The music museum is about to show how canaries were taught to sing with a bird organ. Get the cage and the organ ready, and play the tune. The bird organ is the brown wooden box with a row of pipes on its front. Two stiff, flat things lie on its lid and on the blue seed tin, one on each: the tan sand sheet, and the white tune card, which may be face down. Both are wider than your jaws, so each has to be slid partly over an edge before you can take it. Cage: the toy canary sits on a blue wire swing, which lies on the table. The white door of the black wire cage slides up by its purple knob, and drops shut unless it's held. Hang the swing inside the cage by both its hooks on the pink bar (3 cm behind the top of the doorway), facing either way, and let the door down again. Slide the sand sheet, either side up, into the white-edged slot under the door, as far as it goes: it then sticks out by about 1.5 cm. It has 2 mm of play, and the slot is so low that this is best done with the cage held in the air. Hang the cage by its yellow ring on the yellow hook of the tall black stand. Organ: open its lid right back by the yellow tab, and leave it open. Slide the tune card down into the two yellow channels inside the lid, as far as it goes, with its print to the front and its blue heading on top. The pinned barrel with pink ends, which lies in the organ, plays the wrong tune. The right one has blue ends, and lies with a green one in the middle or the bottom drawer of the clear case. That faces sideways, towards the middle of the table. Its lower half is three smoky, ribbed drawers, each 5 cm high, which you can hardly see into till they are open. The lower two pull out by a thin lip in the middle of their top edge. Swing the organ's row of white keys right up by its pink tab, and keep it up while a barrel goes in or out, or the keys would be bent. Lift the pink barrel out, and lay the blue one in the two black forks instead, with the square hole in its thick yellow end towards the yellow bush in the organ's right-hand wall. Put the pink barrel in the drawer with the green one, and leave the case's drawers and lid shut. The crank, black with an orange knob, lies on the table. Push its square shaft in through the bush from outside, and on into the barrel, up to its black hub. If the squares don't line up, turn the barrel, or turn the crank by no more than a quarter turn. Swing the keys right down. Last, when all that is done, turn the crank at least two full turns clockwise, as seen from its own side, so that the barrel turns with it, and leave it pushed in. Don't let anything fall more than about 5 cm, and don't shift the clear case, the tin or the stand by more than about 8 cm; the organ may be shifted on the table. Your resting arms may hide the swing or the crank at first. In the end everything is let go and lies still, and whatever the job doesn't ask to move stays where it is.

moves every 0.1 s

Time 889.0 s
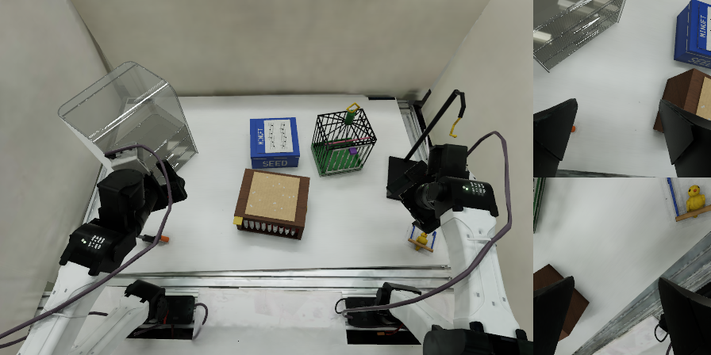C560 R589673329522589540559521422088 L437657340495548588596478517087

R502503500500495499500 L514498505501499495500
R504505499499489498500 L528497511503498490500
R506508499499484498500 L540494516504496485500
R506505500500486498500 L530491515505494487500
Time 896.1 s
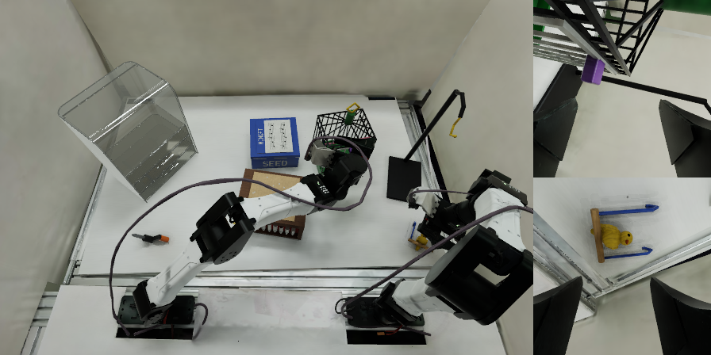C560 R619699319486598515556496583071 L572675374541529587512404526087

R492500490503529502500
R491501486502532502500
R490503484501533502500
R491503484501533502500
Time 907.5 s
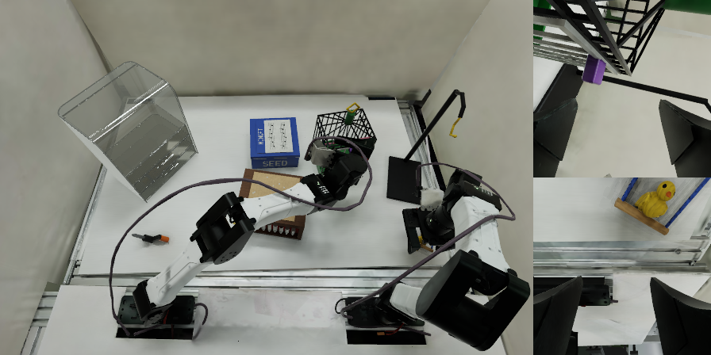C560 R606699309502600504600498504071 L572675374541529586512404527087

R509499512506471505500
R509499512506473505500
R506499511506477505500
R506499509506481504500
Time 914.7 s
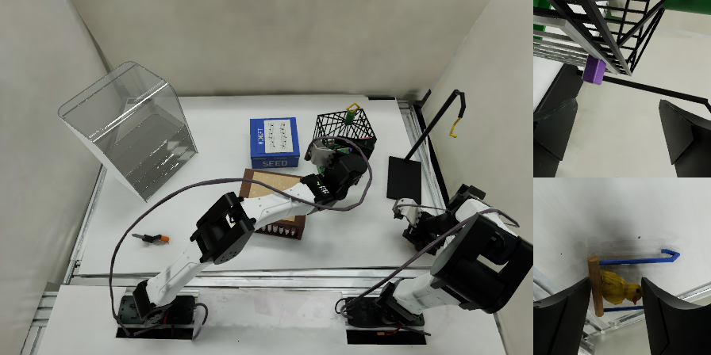C560 R614717320480597517553496585051 L572676374541529586512404527087

R496465501501498502500
R496457515508494499500
R498455530515491496504
R492462539521487495500
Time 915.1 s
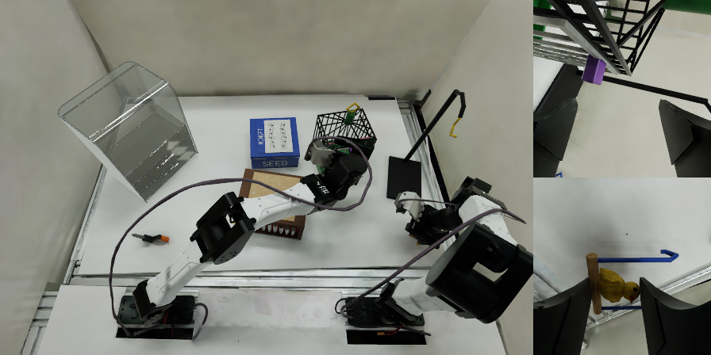C560 R613708324480595523549490586047 L572676374541529586512404527087

R486469542523484495500
R486470545525484494500
R487469547526484494500
R487471546526485494500
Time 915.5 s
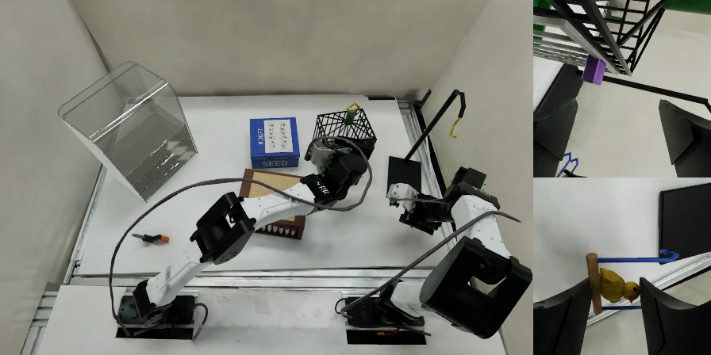C560 R607701335479590538537471588047 L572676374541529586512404527087

R487472545526485494500
R485476543527485493500
R484476541528486492500
R481480537529487493500
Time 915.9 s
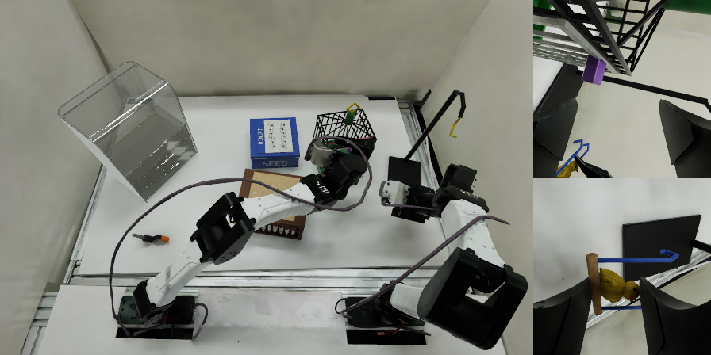C560 R601698344476582553524452584047 L572676374541529586512404527087

R479482535529488493500
R475486532530488493500
R472488530531488492500
R470489527532488492500
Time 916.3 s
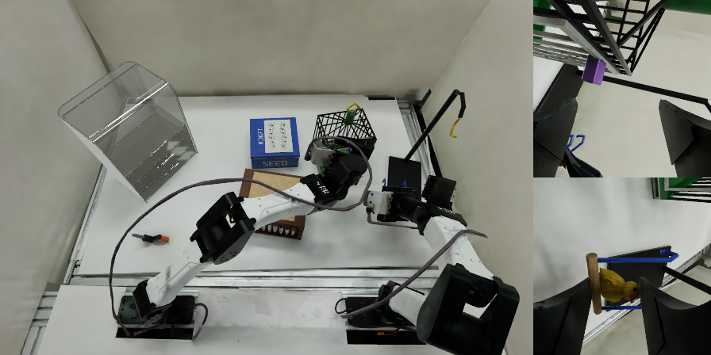C560 R591701349472571565511435576047 L572676374541529586512404527087

R470487527534489493500
R472483527535490492500
R473480528537491492500
R485474527531495493500
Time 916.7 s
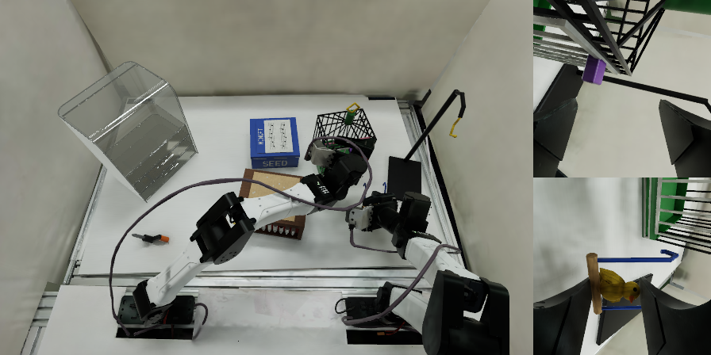C560 R579706350465557574499421561047 L572676374541529586512404527087

R491477524524497495500
R497479521518499496500
R495487515514499497500
R495494509509499498500
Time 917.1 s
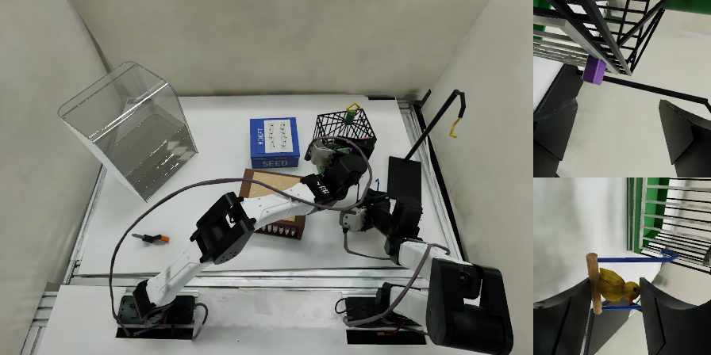C560 R575706353462550578495415552047 L572676374541529586512404527087

R497494508508500498500
R499491510508500498500
R500492509508500498500
R500494508507501498500
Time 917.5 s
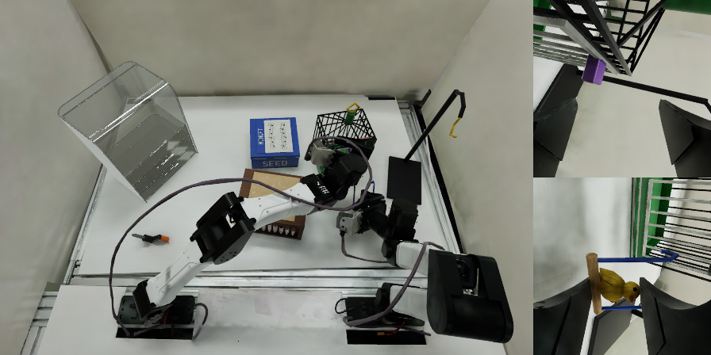C560 R573708352460549577494414551047 L572676374541529586512404527087

R499494507507500498500
R498493508507500498500
R502490509507501498500
R504489510507502498500
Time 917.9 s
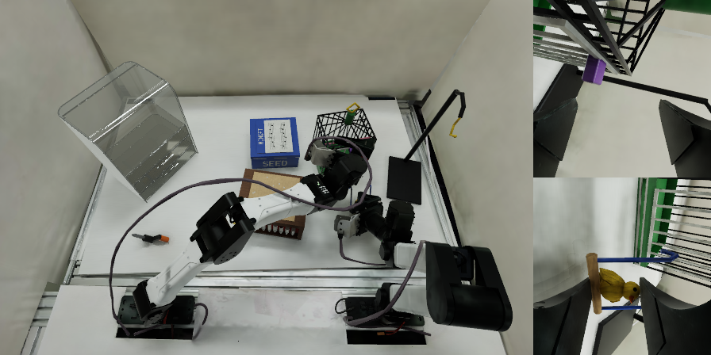C560 R571709352458549577492414550047 L572676374541529586512404527087

R505488509506502498500
R505488509506502498500
R505489508505502498500
R505489508505502498500
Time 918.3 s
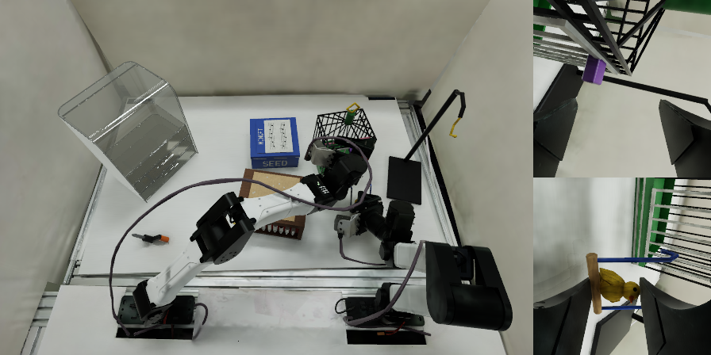C560 R571709352458548577492414550047 L572676374541529586512404527087

R505490508505502498500
R504490507505502498500
R503492506504502498500
R502494505
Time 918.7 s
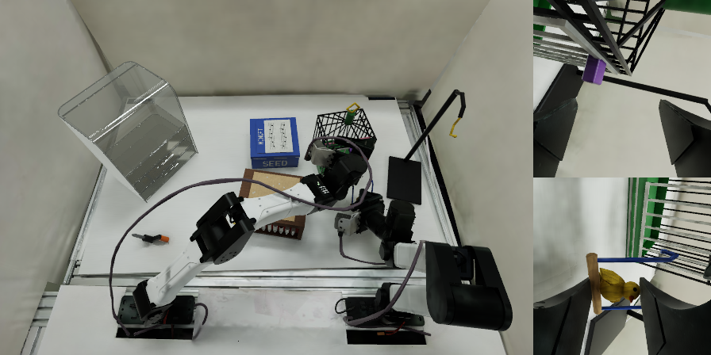C560 R572707354461546579492412547047 L572676374541529586512404527087

R501496503
R500497502
R500498502
R499498502
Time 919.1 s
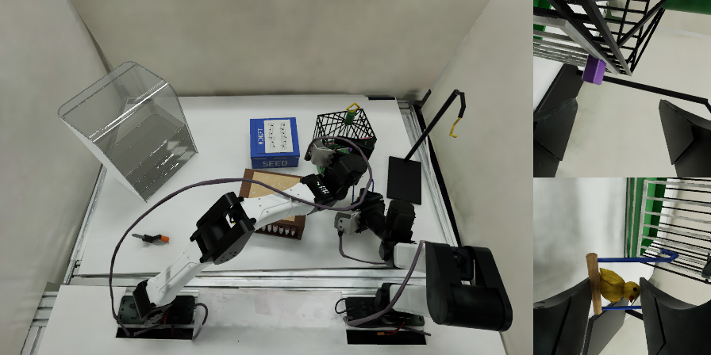C560 R572707354461546580491412546047 L572676374541529586512404527087

R499499501
R499498501
R500498501
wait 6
L489486508501498497500
L478472516503496495500
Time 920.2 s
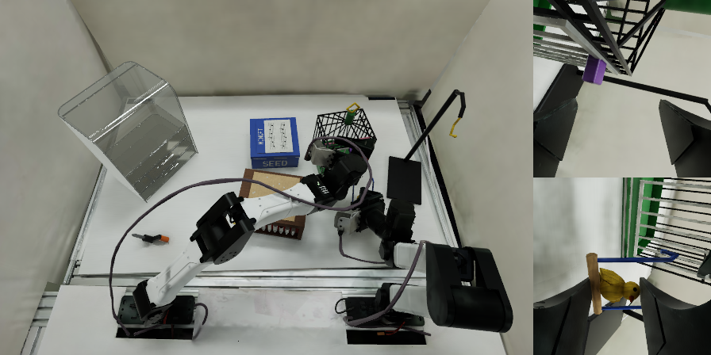C560 R572706354461545580491411546047 L572676374541529586512404527087

R500502499 L476472518503496495500
L476468519503497494500
L479461520503497493500
L483461517503497493500
